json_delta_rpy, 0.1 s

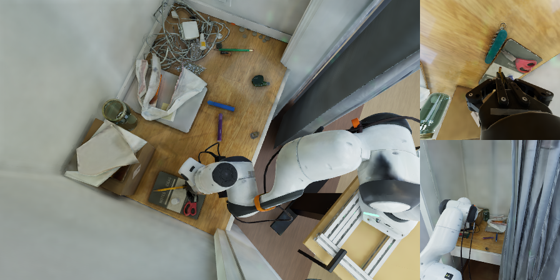R 584 466 50, 25 33 -91, -77 64 2, 6. Camera 498 421 1102, 13 -14 -98, -73 -68 0

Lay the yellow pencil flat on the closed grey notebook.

{"arm": {"position": {"x": -0.4, "y": -0.7, "z": -3.2}, "grip": 0.00}}
